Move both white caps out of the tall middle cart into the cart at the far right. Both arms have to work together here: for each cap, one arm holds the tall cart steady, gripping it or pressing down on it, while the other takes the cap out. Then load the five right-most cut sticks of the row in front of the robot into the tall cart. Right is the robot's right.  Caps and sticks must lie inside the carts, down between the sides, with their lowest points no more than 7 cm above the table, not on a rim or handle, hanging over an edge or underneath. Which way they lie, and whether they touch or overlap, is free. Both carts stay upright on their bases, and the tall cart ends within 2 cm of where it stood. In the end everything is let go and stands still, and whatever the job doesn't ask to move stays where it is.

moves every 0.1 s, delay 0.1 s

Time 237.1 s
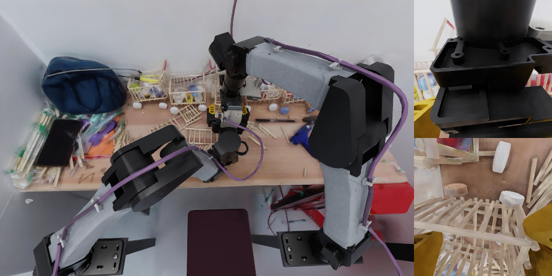C562 R524624355503595531509530405080 L522617346502492600600499498081

R497487503503501502500 L498499501
R497487503503501503500 L498499501
R497487503503500503500 L498499501
R497487503503500502500
R497487503503500502500
R497487503503501503500
R497487503503501503500
R497488503503501502500
R498487504503501502500
R498488504503501502500
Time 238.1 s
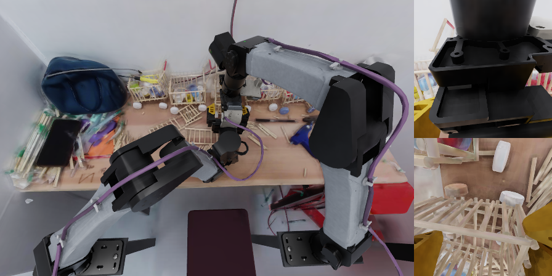C562 R524623354503595530509530405080 L522617346502492600600499498081

R498488503503500502500
R498488503503500502500
R500487506504502501500
R502486508505503500500
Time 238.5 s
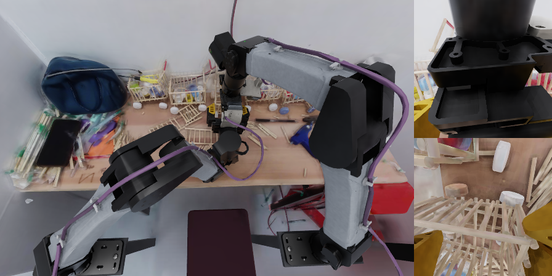C562 R524623355503595531509530405080 L522617346502492600600499498081

R504486509506505499508
R506485510507506499508
R505485510507506499505
R506485511507505499500
R505485511507505500500
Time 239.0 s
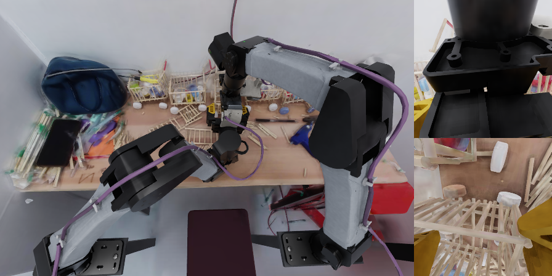C562 R524623354504595530508530405087 L522617347502493600600500498081

R503486510506504500500
R503486510506504501500
R503485510506504501500
R503486510506504501500
R503486510506504501500
R503485510506504501500
R503486510506504501500
R503486510506504501500
R503486510506504501500
R503486510506504501500
R503486510506504501500
R503486510506504501500
R502488509505503500500
R502494504
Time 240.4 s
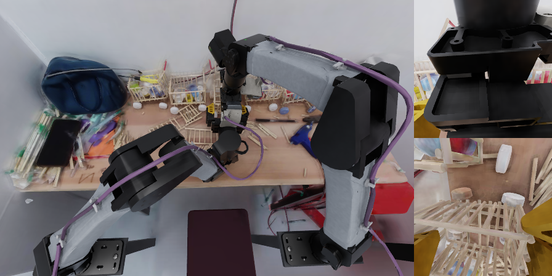C562 R524621356504594534504534406088 L521617347500493600600499500081

R501496504
R501496504
R501496504
R501496504
R501496504
R501497504
R501498504
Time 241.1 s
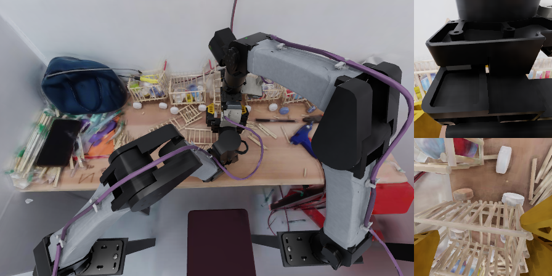C562 R525620356505594534503534406088 L521617347500493600600500500081

R500500503
R500500504
R500500504
R500501503
R500501504
R500501504
R500501504
R500501504
R500501503
R498502501
R495503498499499500500
R495506497499499500495
R494509497499498499495
R494511497498498499495
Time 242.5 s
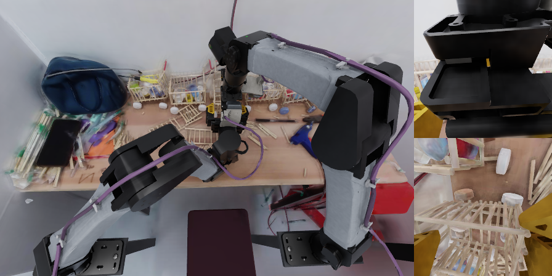C562 R525620355505594534504534406085 L521617347500493600600500500081

R494513498
R495515498
R495517498
R496517498498499499500
R496518499497499499500
R496518499497499499500
R496518499497499499500
R496518498497499499500
R496518499497499499500
R497518499
R496517498
R497517498
R497518498
R497518498497499499500
R497518498497499499500
R497517498
R497518498497499499500
R497517498
R497517498
R497517498
R497517498
R497517498
R493517498497498501500
R489518497495498503500
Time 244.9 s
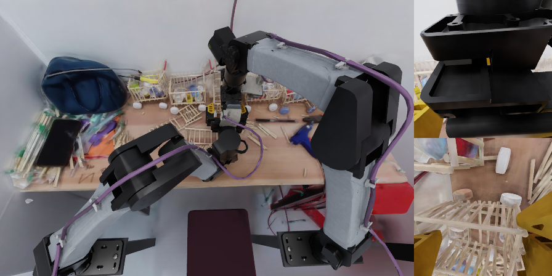C562 R524620355505594534504534406083 L521617347500493600600500500081

R490520496495498503500
R491519495495498502500
R492513494496498503500
R493514494496498502500 L501500498
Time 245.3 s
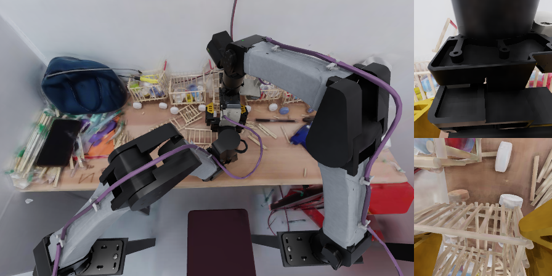C562 R524623356506594532504532405082 L521617347500493600600500500081

R494515494496498502500 L501500498
R494512495496499502500
R495510496497499502500
R495508496498499501500 L501500499
R495506496 L501500499
R495506496
R495506496
R495506496
R495506496
R496506497
R497506497
R496506497
R496506497
R496506497
R496506497
R496506497
R496506497
R496506497
R496506496
R496506497
R496506497
R497506497
R495511496497499502500
R494515495495499502500
R493518494495498503500
R493518494494498503500
R493519493494498503500
R493520493494498503500
R493518493495498503500
R493516493495498502500
R494514494496499502500
R495512495497499502500
R496511495497499502500
R496511496497499502500
R496511495497499502500
R495511495497499502500
R495511495497499502500
R495511495497499502500
R496511495497499502500
R496511495497499502500
R496511496497499502500
R496511496497499502500
R496511496497499502500
R496511495497499502500
R496511495497499502500
R496511496497499502500
R496511496497499502500
R496507496498499502495
R496505496498499502495
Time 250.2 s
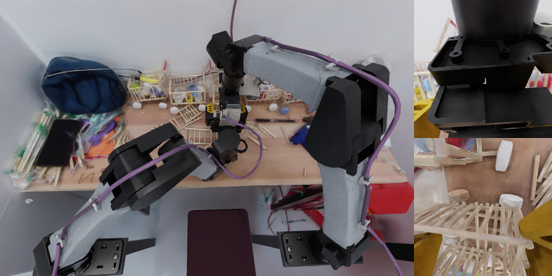C562 R524623356505595532504532405081 L520617347500493600600500500081

R497504497
R498501499
R498501499
R498501499
R497501498
R497501498
R497501498
R498501499
R498501499
R498501499
R498501499
R498501499
R498501499
R498500499
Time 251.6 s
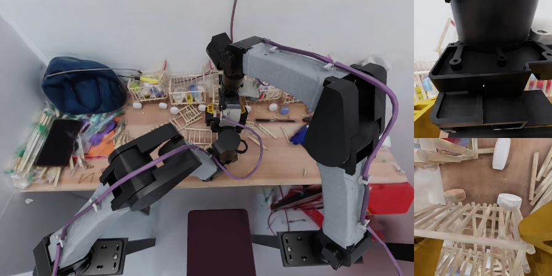C562 R523624355505595531505531405078 L521617347500493600600499500081

R498499499
R499498499
R499498499
hold
R499498499
hold
R500498499
hold
R500498499
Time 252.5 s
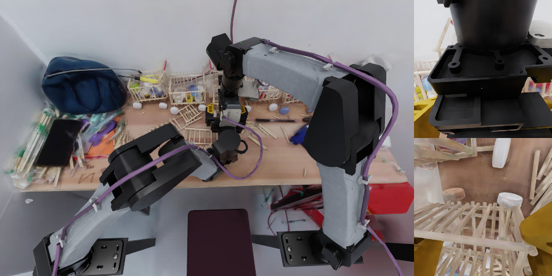C562 R523625355504595531505531405078 L521617347500493600600500500081

R500498499
R500497499
R499497501501500501511
R498496503502500501511
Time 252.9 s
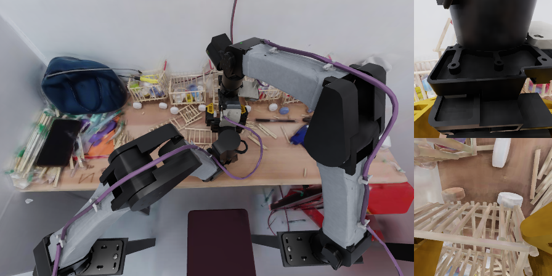C562 R523625355504595531505531405080 L521617347500493600600500500081

R498496504503500501507
R498494506504501501500 L502500499
R499494506504501501500 L502500499
R499494507504501501500 L502500499
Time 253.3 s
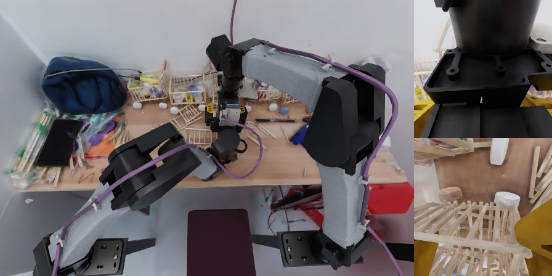C562 R522625355503595530505530405088 L520617347500493600600500500081

R499497506503501501500 L502500499
R499500506502501500500 L502500499
R499503505 L502500499
R499503505
R499506505501501499500
R500509504
R500510504500501499500
R501509504
R500509504
R500509504
R500509503
R500508504
R500508503
R500509503
R500508504
R500508504
R500508504
R500508503
R500508503
R500508503
R500508503
R500508503
R500508503
R500508503
R500508503
R500508503
R501512503499501498500
R501516502
R501516502
R501517502498501498500
R501519502498501498500
R501517502
R501515502
R501515501498501498496
R501514500498500498500
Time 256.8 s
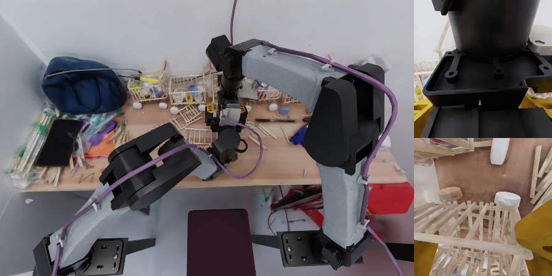C562 R522626355503595530505530405088 L520617348499493600600500501081

R502514499497500497493
R503515497496500497495
R503515495495500497494
R504516494495500497500
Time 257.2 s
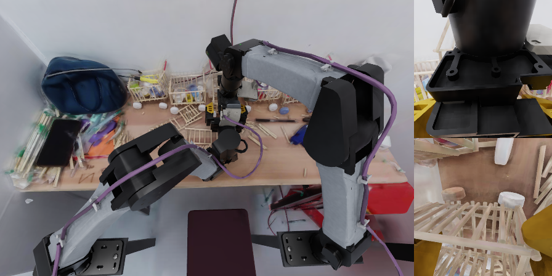C562 R522625356503595532505532405080 L520617347499493600600500501081

R504516493494500497495
R504516493494500497495
R503516493494500497505
R503516493495500497500
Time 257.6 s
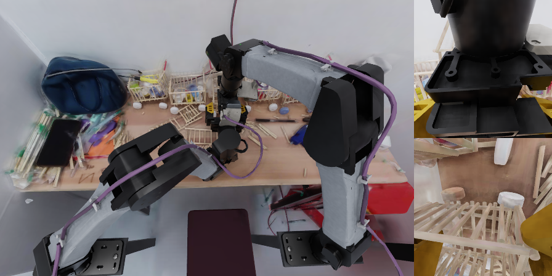C562 R522625356503595531505531405078 L520617347499493600600500501081

R503516494495500497500
R503516494495500497500
R504516494495500497500
R504515494495500497500
R504515494495500497500
R503515494495500497500
R503515494495500497500
R503515494495500497500
R504515494495500497500
R504515494495500497500
R504515494495500497500
R504515494495500497500
R504515494495500497500
R503515494495500497500
R503515494495500497500
R503515494495500497500
R504515494495500497500
R504515494495500497500
R504514494495500497505
R504514494495500497500
R503514494495500497500
R503513495495500497505
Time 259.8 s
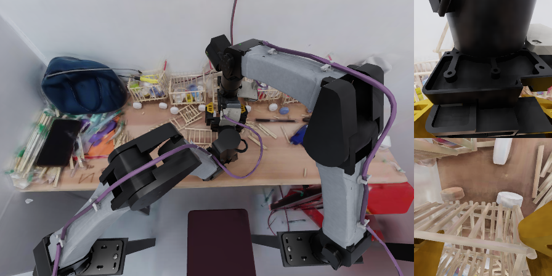C562 R522625355504595531505531405075 L520617348499493600600500501081

R503514495495500497500
R504514495495500498500
R503514496496500498505
R503514495496500498500
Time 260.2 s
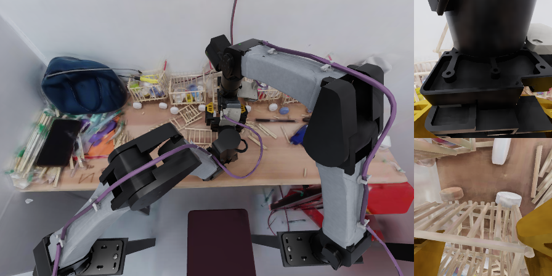C562 R522625355504595531505531405073 L520617348499493600600500501081

R503514496496500498500
R504514496496500498500
R504514496496500498505
R504515496496500498500
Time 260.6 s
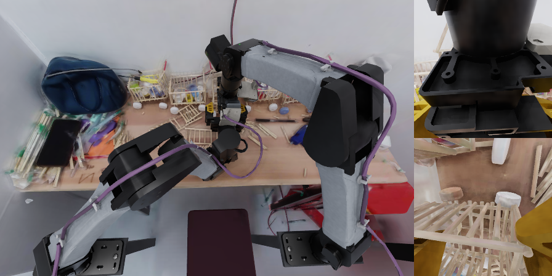C562 R522625355504595531505531405071 L520617348499493600600500501081

R504515496495500497500
R504515496495500497500
R504515496496500498500
R504515496496500498505
R504515496496500498500
R504515496496500498500
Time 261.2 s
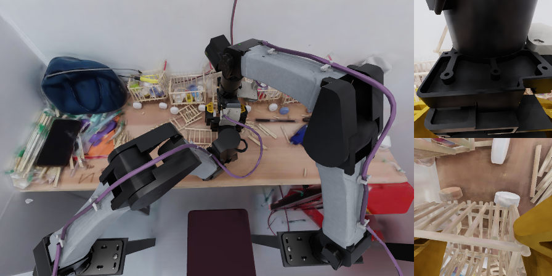C562 R522625355504595531505531405069 L520617348499493600600500501081

R504515497496500498500 L501501498
R504515497496500498500 L501501498
R504515497496500498500
R504515497496500498500 L501501498
R504515497496500498500
R504515497496500498500
R504515497496500498500 L501501498
R504515497496500498500
R504515497496500498500 L501501498
R504515497496500498500 L501500498
R501501500499500500514 L501501498
R498487502503500502500 L501501498
R498484502503500502495
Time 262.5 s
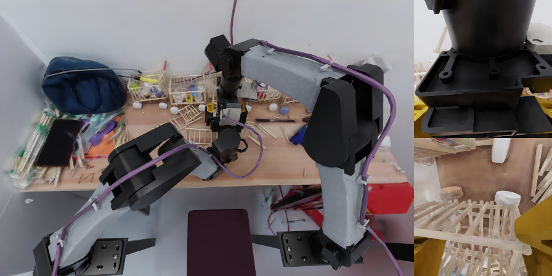C562 R522625355503595531505531405080 L521617347500493600600500500081

R499482501503500502492 L498501501
R499483502503500502492 L497501501
R499484504504500502500 L498501501
R500487503503500502500 L498501501
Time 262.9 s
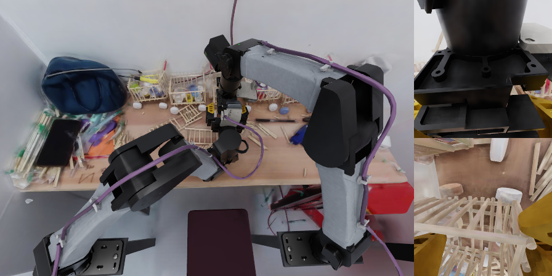C562 R521625355503595531505530405072 L521617347500493600600500500081

R500489503503500501500 L498501501
R500492504502500501504 L498501501
R500494504502500500505 L498501501
R501495505503500500512 L498501501
R501496505503500499509 L497501501
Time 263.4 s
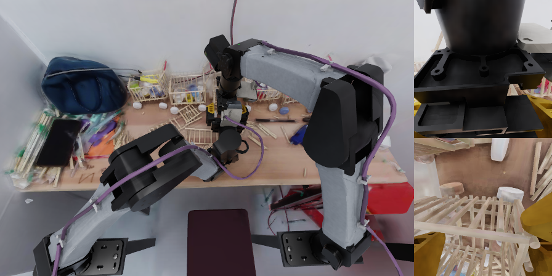C562 R521625355503595531505531405079 L521617347500493600600500500081

R502496505503500499509 L497501502
R503496507504500499506 L497501501
R503496508504500499500 L497500501
R503496508504501499500 L497501501
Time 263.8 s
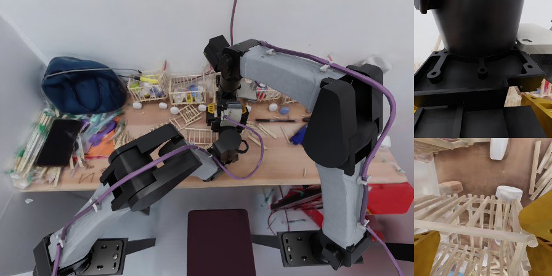C562 R521625354503595531506530405087 L521617347500493600600500500081

R503496508504501499500 L497501501
R503496508503501499500 L497501501
R503496507503501499500 L498501500
R503496507503501499500 L498501501
R503496507503501499500 L497501501
R503496507503501499500 L497501501
R503496507503501499500 L497501501
R503496507503501499500 L497501501
R503496507503501499500 L498501500
R503496507503501499500 L497501501
R503496507503501499500 L497501501
R503496508503501499500 L498500501
R503496507503501499500 L497501501
R503496507503501499500 L497501501
R503496508503501499500 L498501501
R503496508503501499500 L498501500
R503496507503501499500 L498501501
R502500505502500499500 L497501501
R502503504500500500500 L497501501
R501506503 L497501501
R501506502 L497501501
R501507502499500499500 L498501501
R501508502 L497501501
R502508502499500499495 L498500501
R502507501499500499495 L498501501
R502507500498500499492 L498501500
R503507498497500499495 L497501501
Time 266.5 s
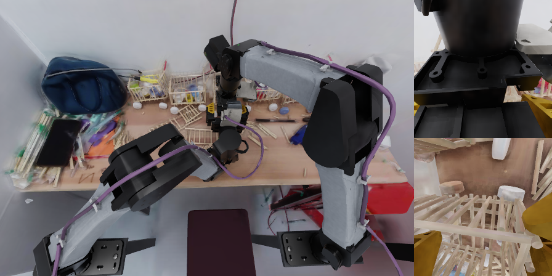C562 R521625355503595531506531405082 L521617347500493600600500500081

R504507497497500498493 L497501501
R504508495496500498495 L497500501
R504508495496500498491 L498501501
R505508495496500498493 L498501500
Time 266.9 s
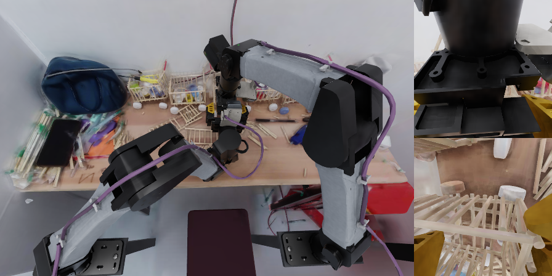C562 R521625355503595532506532405076 L521617347500493600600500500081

R506508495496500497491
R507508495496500497493
R507508495496500497491
R508508495496500497493
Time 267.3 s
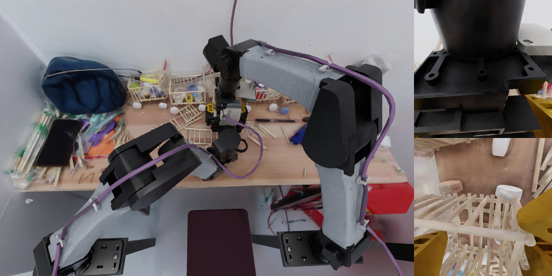C562 R520625355503595531506531405068 L521617348499493600600500501081

R508508496496500497492
R508508496496500497494
R508508497496500497494
R508507498496501498500
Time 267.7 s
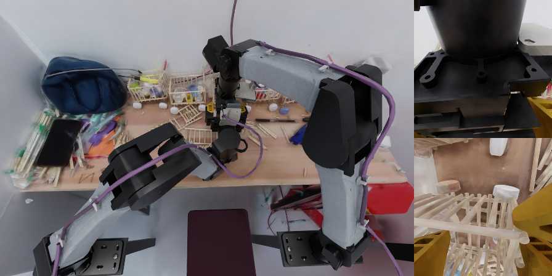C562 R520625354503595531506530405063 L521617348499493600600500501081

R508507498497501498500
R508506499497501498500
R508506499497501498500
R508506499497501498500
R508506499497501498500
R508506499497501498500
R508506499497501498500
R508506499497501498500
R508506499497501498500
R508506499497501498500
R508506499497501498500
R508506499497501498500
R508506499497501498500
R508506499497501498500
R508506499497501498500
R506499502499501499500
R504491505501501501500
R503488507502501501508
R501486509503501502508
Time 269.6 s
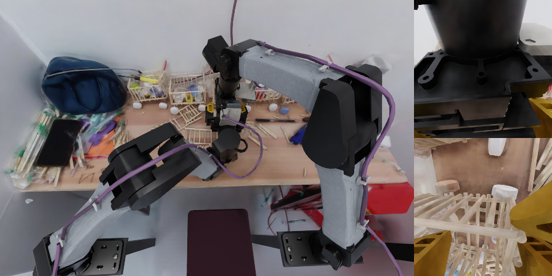C562 R520625354503595530506530405063 L521617348500493600600500500081

R501485509503501502509
R500484510504501502500 L497501501
R500486509503501502500 L497501501
R500487508503501502500 L496500502
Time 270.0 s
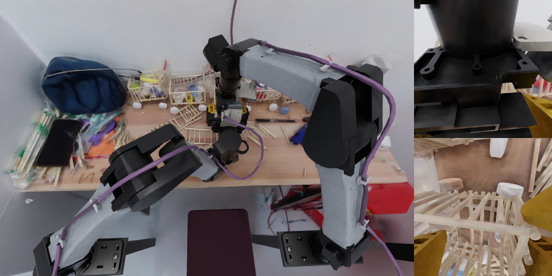C562 R521625354503595530506530405072 L522617347500493600600500500081

R500489507503501502500 L496501502
R501490507502501502500 L497500502
R501491506 L497500502
R501491506 L496500502
R501491506 L496500502
R501491506 L497500502
R501491506 L497500502
R501491506 L497500502
R501491506 L497500502
R501491506 L496501502
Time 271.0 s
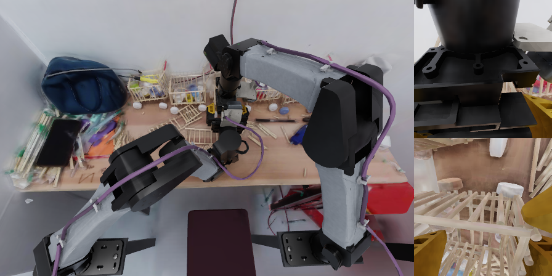C562 R521625354502595530506530405072 L522617347500493600600500500081

R501491505 L497500502
R501492505 L497501502
R501492505503501500500 L496501502
R500492505503501500500 L496500502
R500492505503501500500 L496501502
R500492505503501500500 L496501502
R500492505503501500500 L496500502
R500492505503501500500 L496500502
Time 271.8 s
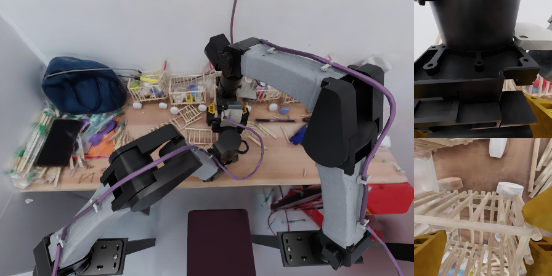C562 R521625354501596529505529404072 L522617347501493600600500499081

R500493505503500500500 L496501502
R500493505503500500500 L496501502
R500494505503501500500 L496501502
R500494505503501500500 L496501502
R500494505503501500500 L496501502
R500494505503500500500 L496501502
R500494505503500500500 L496501501
R500494505503501500500 L496501501
R500494505503501500500 L496501501
R500494505503500500500 L496501502
R500494505503500500507 L498501500
R500494505503500500507 L500500499500500500500
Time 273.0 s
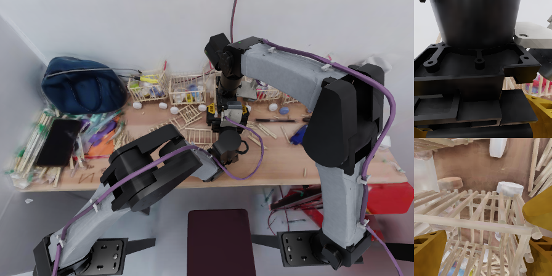C562 R521624354501596529505529405074 L522617347501493600600500499081

R501495504503501499505 L499500499
R501497503 L498500500
R501497503 L497500500
R501497503 L496500500
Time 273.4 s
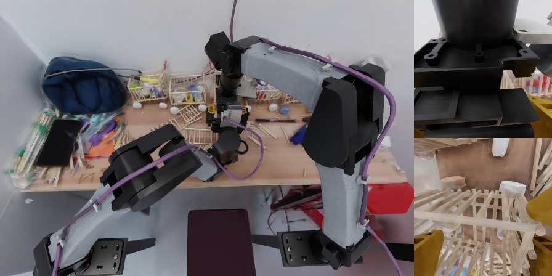C562 R520624355501595530505530405079 L522617347501492600600500499081

R501497503 L494500500
R501497503 L493500500
R501497503 L493499500
R501496504 L493499500
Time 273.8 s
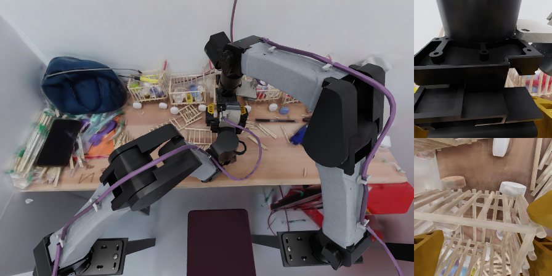C562 R520624355501595530505530405079 L521617347503491600600499497081

R501496505503500499508 L493499500499497501500
R500496505503500500508 L493499500499497501500
R500496507504501500506 L494499500499497501500
R500496508504501501500 L494499499498497501500
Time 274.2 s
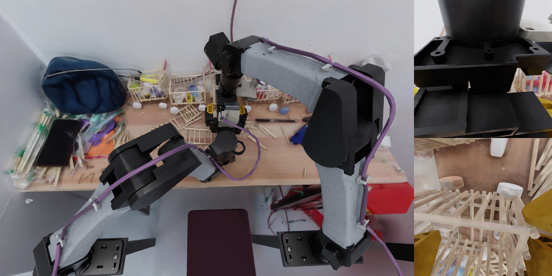C562 R520624354501596529506529404086 L521617347504491600600499496081

R500496508504501501500 L495499499498497501500
R500496508504501501500 L495499499498497501500
R500496508504501501500 L495499499498497501500
R500496508504501501500 L495499499498497501500
R500496508504501501500 L495499499498497501500
R500496508504501501500 L495499499498497501500
R500496508504502501500 L495499499498497501500
R500496508504502501500 L495499499498497501500
R500496508504501501500 L495499499498497501500
R500496508504501501500 L495499499498497501500
R500496508504501501500 L495499499498497501500
R500496508504502501500 L495499499498497501500
R500496508504501501500 L495499499498497501500
R500496508504501501500 L495499499498497501500
R500496508504502501500 L495499499498497501500
R502496508504502500495 L497500499499498501500
R503496507503502500495 L500500499500500500500
R507497508503503500495
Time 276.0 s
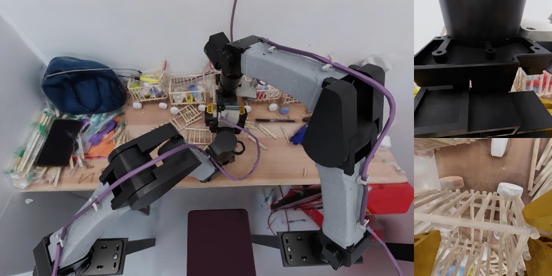C562 R520624354501596529506529405083 L521617347504491600600498496081

R511498509503504500500
R512498508502505500500
R513498509502505499500
R515498510502506499500
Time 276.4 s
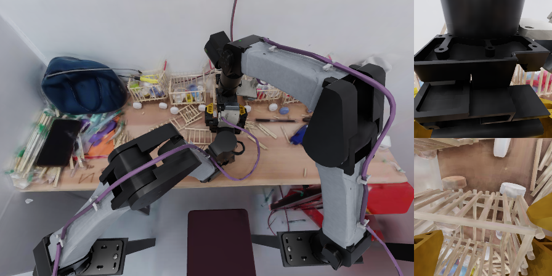C562 R520623355501595530506530405080 L521617347504491600600498496081

R513498510503506500500
R512498510503505500500
R509498509503505500500
R507498509503504501500
R507498509503504501506
R505498509503504501506
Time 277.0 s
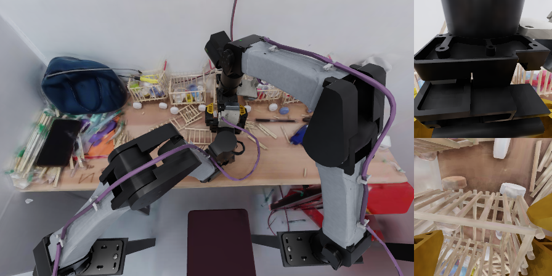C562 R521623355501596530506529405081 L521617347505491599600499495081

R506498509503504501505
R506497510504504501500 L498500499
R506497510504504501500 L498500499
R506497510504504501500 L498500499
R506497510504504501500 L499500499
R506497510504504501500 L499500499
R506497510504504501500 L498500499
R506498510504504501500 L498500499
R506497510504504501500 L498500499
R506498510504504501500 L498500499
R506497510504504501500 L499500499
R506497510504504501500 L499500499
R506497510504504501500 L498500499
R506498510504504501500 L498500499
R505497510504504501500 L498500499
R507499504501504500495 L499500499
R508501499498503499495
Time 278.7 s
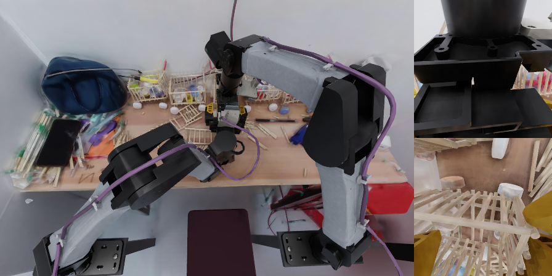C562 R521623355501596529506529405083 L521617347505491599600499495081

R509502494496503499500 L499500499500500500500
R508502494496503499500
R511503494496504498500
R514503494495504498500
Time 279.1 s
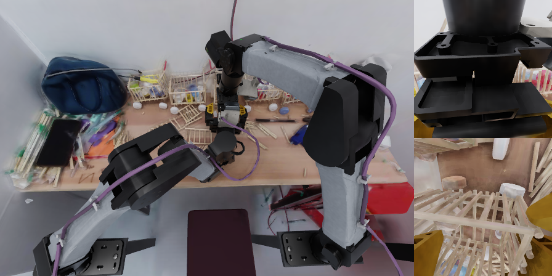C562 R521623355501596529506529404080 L521617347506491599600498494081

R514504495496504498500
R514504496496504498500
R513504497496504499500 L498500501
R512503498497504499500 L498500501
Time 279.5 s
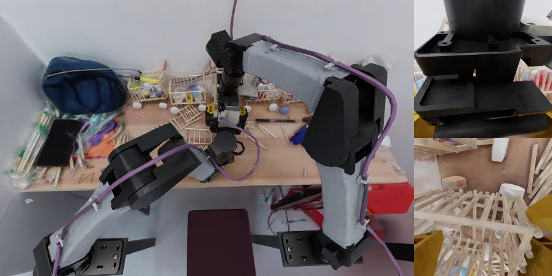C562 R522623355501596529505528404080 L521617347506491599600498494081

R510503499498504499500 L498500501
R508503499498504500500 L498500501
R507502500499503500500 L498500501
R506502500499503500500 L498500501
R506502500499503500500
R506502500499503500500
R506502500499503500500
R506502500499503500500
R506502500499503500500
R506502500499503500500
R506502500
R506502500
R506502500
R505502500
